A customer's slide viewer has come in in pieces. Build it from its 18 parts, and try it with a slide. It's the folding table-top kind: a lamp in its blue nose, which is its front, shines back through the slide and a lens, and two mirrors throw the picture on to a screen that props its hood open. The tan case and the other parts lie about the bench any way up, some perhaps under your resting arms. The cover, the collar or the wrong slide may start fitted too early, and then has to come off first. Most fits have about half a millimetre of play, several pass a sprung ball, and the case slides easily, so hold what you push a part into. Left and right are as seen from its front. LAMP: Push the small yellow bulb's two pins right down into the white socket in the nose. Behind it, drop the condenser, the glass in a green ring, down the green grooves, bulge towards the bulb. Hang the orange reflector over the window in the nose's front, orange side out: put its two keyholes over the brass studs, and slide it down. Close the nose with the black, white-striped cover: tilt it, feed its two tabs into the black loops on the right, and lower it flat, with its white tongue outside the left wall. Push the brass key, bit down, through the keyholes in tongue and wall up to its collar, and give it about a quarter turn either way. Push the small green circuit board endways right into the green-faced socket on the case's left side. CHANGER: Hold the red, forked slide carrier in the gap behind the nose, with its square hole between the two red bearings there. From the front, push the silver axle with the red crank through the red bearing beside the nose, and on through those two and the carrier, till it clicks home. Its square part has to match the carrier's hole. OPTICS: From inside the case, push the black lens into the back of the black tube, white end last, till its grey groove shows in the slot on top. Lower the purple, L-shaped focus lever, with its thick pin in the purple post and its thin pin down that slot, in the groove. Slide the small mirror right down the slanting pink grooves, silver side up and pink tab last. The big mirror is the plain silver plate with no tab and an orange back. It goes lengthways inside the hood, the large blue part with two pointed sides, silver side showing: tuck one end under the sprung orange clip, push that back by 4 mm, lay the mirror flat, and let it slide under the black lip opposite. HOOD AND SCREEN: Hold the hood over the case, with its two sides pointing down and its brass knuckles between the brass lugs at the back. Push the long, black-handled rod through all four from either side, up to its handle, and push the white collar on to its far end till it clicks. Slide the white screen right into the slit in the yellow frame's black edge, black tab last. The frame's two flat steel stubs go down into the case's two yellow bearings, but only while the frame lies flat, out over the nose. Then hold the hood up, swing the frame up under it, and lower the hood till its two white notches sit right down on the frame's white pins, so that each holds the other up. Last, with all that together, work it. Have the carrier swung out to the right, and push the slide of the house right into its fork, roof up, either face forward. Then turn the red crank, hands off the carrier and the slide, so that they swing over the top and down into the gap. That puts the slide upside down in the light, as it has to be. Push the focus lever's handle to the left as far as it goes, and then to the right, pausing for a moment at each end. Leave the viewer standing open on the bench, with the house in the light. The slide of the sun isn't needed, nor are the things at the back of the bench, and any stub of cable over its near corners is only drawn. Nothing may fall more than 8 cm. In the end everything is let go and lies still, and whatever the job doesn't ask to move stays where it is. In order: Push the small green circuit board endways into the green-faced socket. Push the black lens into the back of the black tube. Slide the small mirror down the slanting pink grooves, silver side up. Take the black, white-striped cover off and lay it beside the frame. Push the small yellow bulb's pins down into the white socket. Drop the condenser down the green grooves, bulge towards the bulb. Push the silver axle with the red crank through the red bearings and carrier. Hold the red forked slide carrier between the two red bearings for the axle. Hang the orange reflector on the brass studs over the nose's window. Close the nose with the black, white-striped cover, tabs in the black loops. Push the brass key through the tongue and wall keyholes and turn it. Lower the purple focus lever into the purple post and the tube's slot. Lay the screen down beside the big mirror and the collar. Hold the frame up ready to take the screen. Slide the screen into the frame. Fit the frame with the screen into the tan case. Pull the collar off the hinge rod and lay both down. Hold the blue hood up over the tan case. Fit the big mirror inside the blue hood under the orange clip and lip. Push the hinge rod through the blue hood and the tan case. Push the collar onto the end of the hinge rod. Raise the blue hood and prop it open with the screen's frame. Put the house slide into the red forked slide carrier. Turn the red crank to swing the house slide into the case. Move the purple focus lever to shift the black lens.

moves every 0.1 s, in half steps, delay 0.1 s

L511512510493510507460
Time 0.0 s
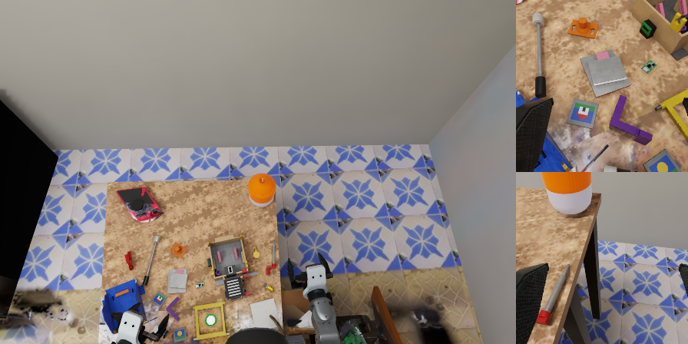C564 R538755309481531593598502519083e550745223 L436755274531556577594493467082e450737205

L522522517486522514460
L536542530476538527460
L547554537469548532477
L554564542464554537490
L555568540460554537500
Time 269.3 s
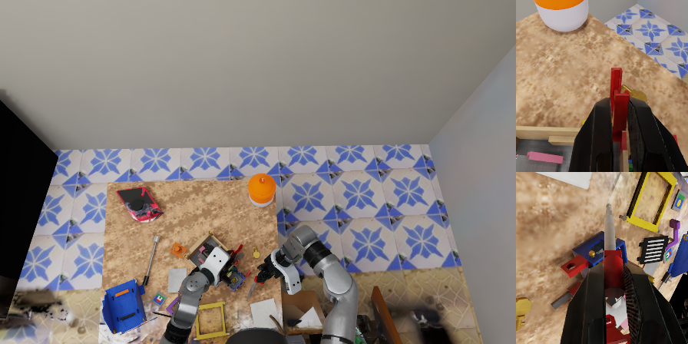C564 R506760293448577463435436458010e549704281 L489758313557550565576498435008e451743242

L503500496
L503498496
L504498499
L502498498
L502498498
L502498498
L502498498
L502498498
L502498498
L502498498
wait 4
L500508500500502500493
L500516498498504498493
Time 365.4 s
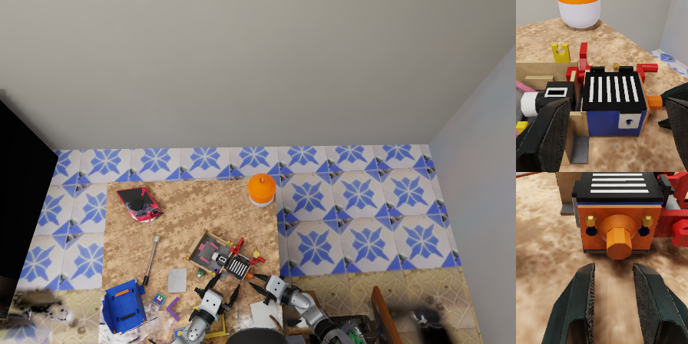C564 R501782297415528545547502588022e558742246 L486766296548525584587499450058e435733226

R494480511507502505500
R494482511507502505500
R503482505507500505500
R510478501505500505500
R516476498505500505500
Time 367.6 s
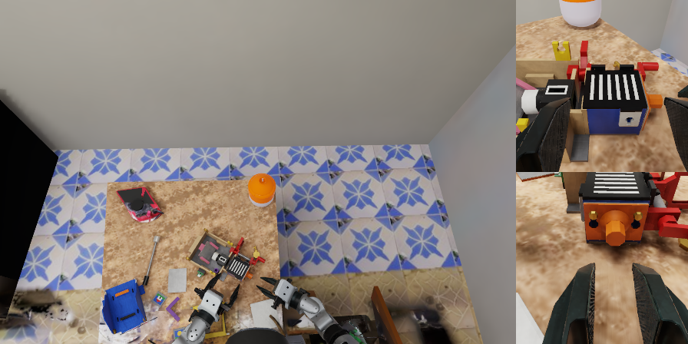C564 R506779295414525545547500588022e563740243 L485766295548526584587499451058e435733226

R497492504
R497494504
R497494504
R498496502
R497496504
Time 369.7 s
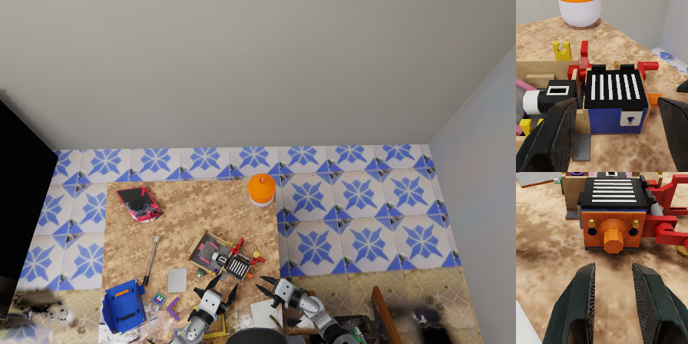C564 R506778295414524545547500588022e563740243 L485765296550526582585500448045e434731227

L500476516510556518500
L493490519511562524500
L489498519508564527500
L487504520507562533500
L485508520506562539500
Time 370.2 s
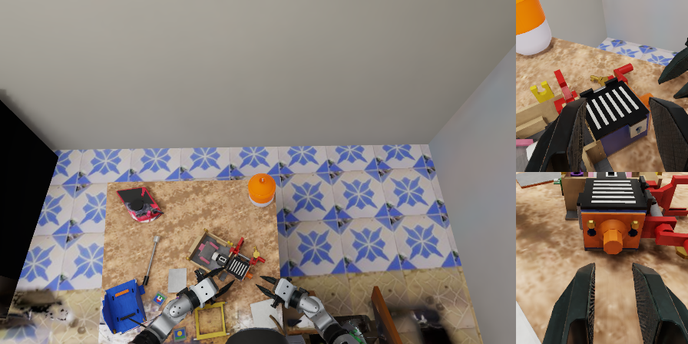C564 R506778295414524545547500588022e563740243 L486761299578532555552516416038e430725237

L484514516504558545500
L481516517503556549500
L483516518501552551500e521492562
L481516521500550555500e527490565
L478514523499544561500
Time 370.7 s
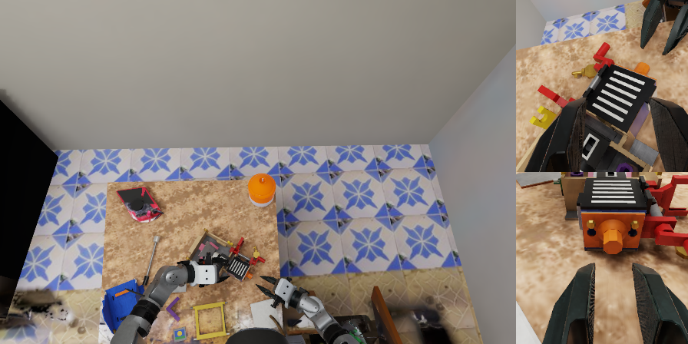C564 R506778295414524545547500588022e563740243 L485763301580557518502527404038e433722251

L476510529501538565500
L476514525498532568500
L476514527500528571500
L474512528501520573500
L473512530501514575500
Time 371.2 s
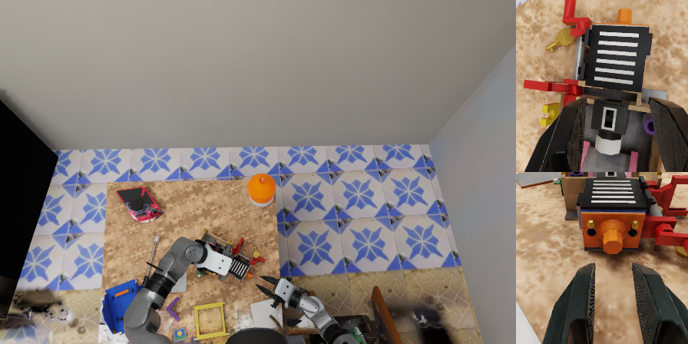C564 R506778295414524545547500588022e563740243 L482765306547588498461518410038e440717265

L476518529504506569500
L480524529505502563500
L478524525506496545500
L484520524506494531500
L487506522506494515500
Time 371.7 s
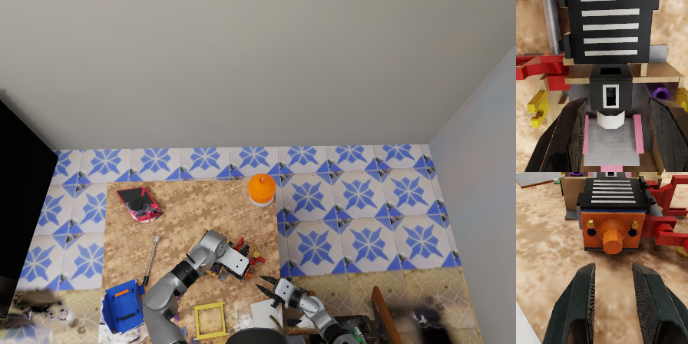C564 R506778295414524545547500588022e563740243 L479772308506600496451499413038e449715273

L493496519507496507500
L495488519508498503500
L497486518506498503500
L498486516
L499486518506498501500
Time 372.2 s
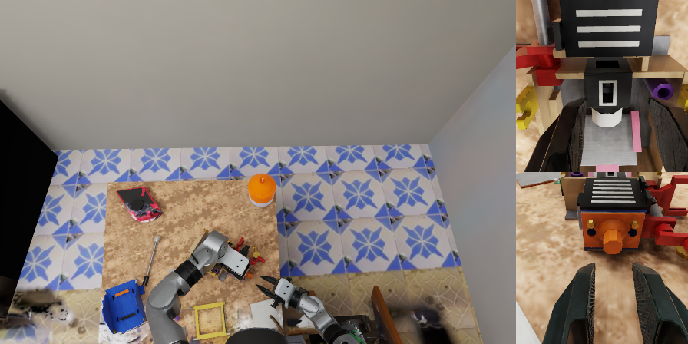C564 R506778295414524545547500588022e563740243 L477774309501600496453497412038e451716273

L501486518506500501500
L501486518506500501500
L499486518506500501500
L502484516506500501500
L502484516506498501500
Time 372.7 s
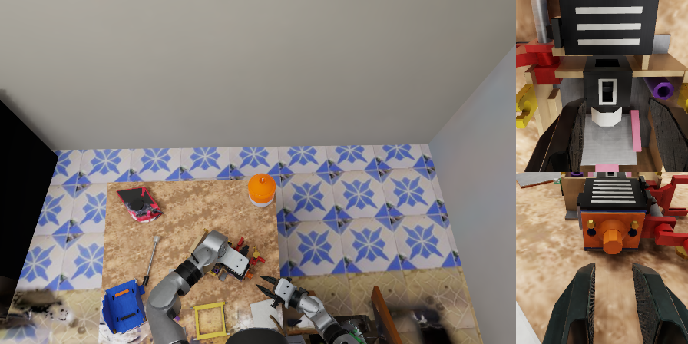C564 R506778295414524545547500588022e563740243 L477774309501600495452496412038e451716273

L501484518506498501500
L501484518506498501500
L502484516506500501500
L502486516506500501500
L502486516506500499500
L502486516506498499500
L502486516506498501500
L500486516506498501500
L500486516506498501500
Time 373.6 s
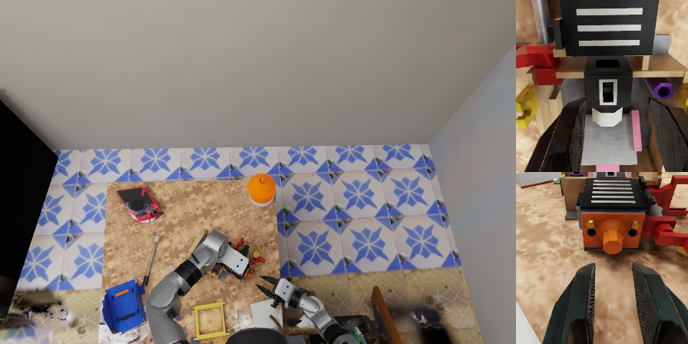C564 R506778295414524545547500588022e563740243 L477774309501600496452497412038e451716273

L500486516506500501500
L500486516506500501500
L500486516506500501500
L500486516506498501500
L500486516506498501500
L500488512
L499492510504500501500
L499492510
L496492512
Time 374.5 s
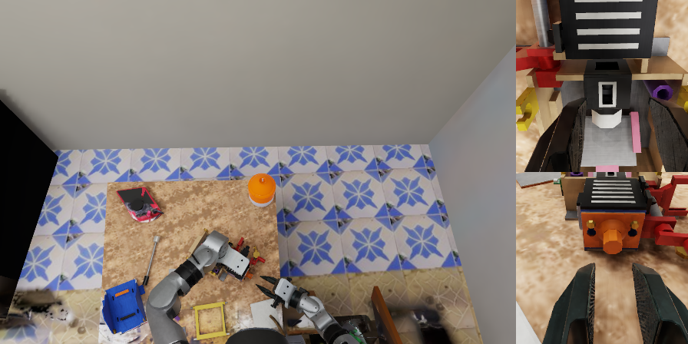C564 R506778295414524545547500588022e563740243 L478774309501600496452497412038e451716273

L496490514
L496490514
L496490514
L498490514
L498490514
L498490512
L498490512
L500490512
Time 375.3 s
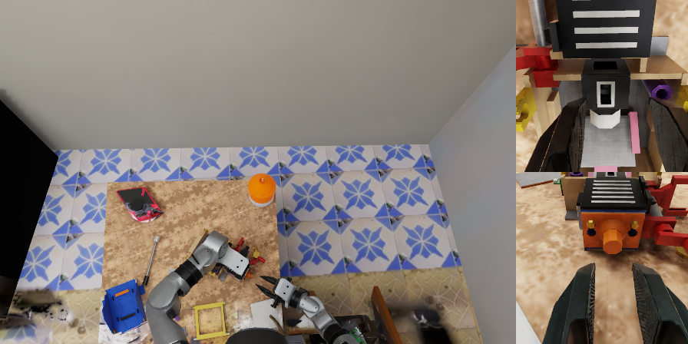C564 R506778295414524545547500588022e563740243 L477774308501600495452496412038e451716273

L500490512
L500490512
L500490512
L500490512
L501492510
L501494506
L501496504
L502496502
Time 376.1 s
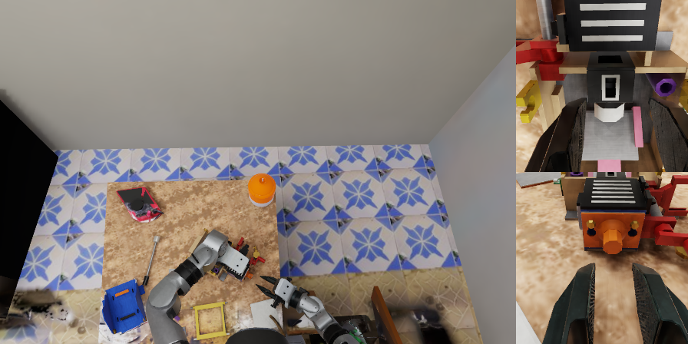C564 R506778295414524545547500588022e563740243 L477773310500600497452497412038e451715273

L502496502
L502496502
L502496502
L502496502
L501498504
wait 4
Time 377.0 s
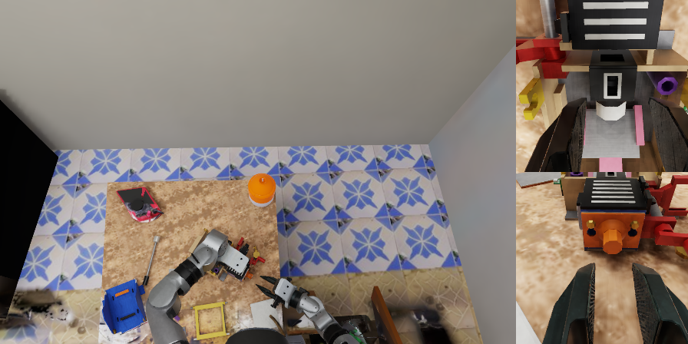C564 R506778295414524545547500588022e563740243 L477773310500600497453498412038e451715273

L502506502
L501510504502498500500
L501512504
L500514502
L498518498
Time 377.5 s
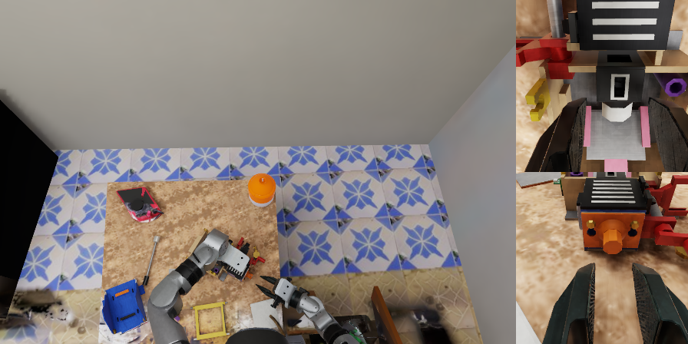C564 R506778295414524545547500588022e563740243 L478773311501600499453499412038e452716274

L497520495
L497516493
L499510494
L499508494e500494502
L499508494
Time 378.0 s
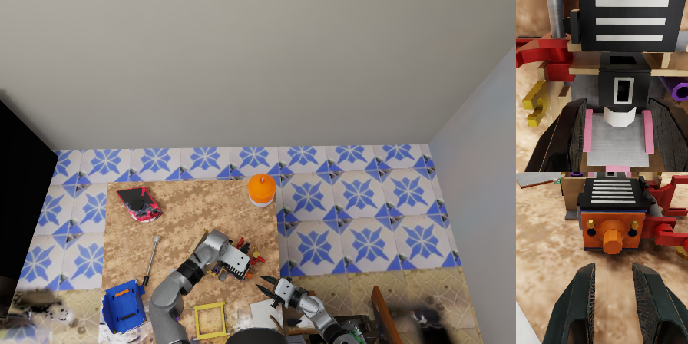C564 R506778295414524545547500588022e563740243 L477775312500600499453500412038e452716274

L497506493
L497504493
L497502495
L499502496
L501502496
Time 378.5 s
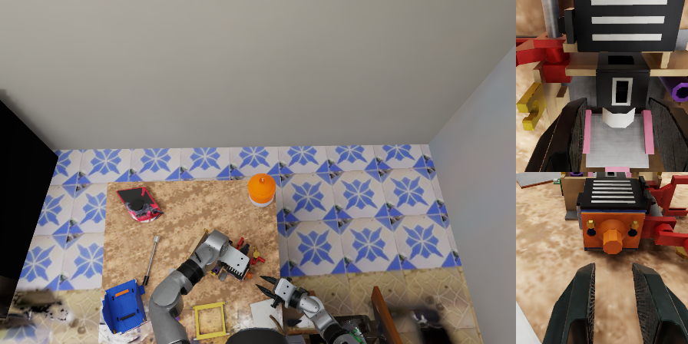C564 R506778295414524545547500588022e563740243 L477776311499600499453499412038e452716274

L501502496
L501502496
L501502496
L501502496
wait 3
L498506500
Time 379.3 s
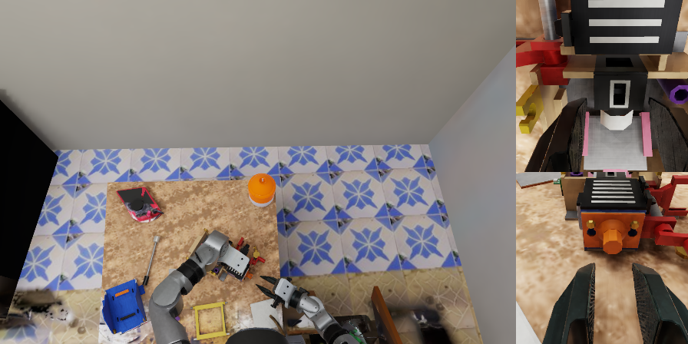C564 R506778295414524545547500588022e563740243 L477776311500600498453498412038e452716274

L498510500
L498514500
L500514498
L501516496
L499516496
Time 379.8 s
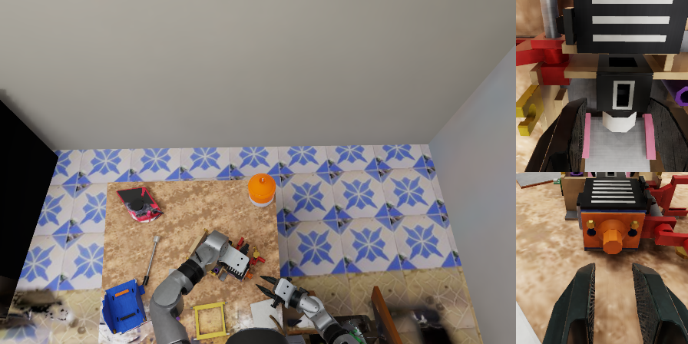C564 R506778295414524545547500588022e563740243 L477777312500600499454499411038e453716274

L499520496
L499516496
L499512496
L499506496
L499506496498498502462
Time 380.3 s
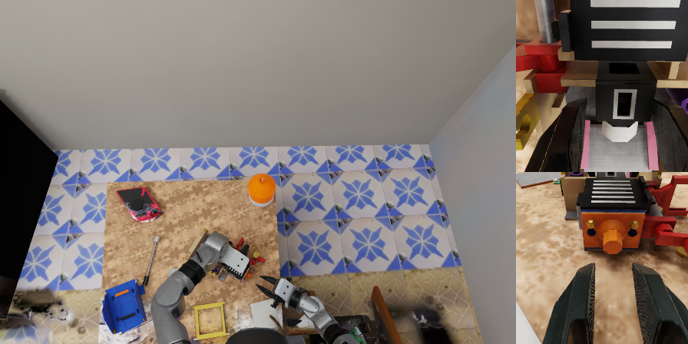C564 R506778295414524545547500588022e563740243 L477779311500600499454499411038e454717274

L499506496498498502462
L499506496498500502469
L501506496500500502469
L501506496500500502469
L498506498
L499506496
